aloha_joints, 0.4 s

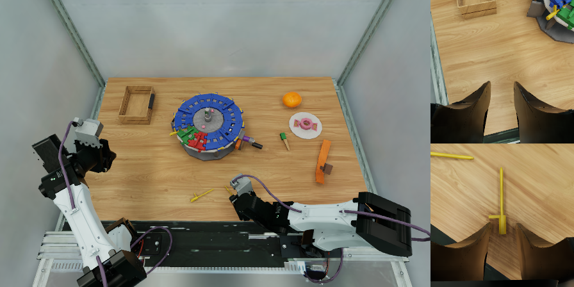R joints 71 68 19 4 26 24, 141 -71 19, 60 45 -67, 60 -80 0, 36. L joints 36 49 55 -51 40 33, 234 358 224, 81 -20 -55, -23 -97 0, 33. Camera -142 -3 941, 50 2 -86, 2 -100 -2
[0.627, 0.857, 0.963, -0.883, 0.704, 0.571, 0.38, 1.233, 1.193, 0.332, 0.061, 0.448, 0.413, 0.41]

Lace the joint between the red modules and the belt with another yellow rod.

[0.627, 0.857, 0.963, -0.883, 0.704, 0.572, 0.39, 1.228, 1.189, 0.339, 0.044, 0.435, 0.412, 0.00]
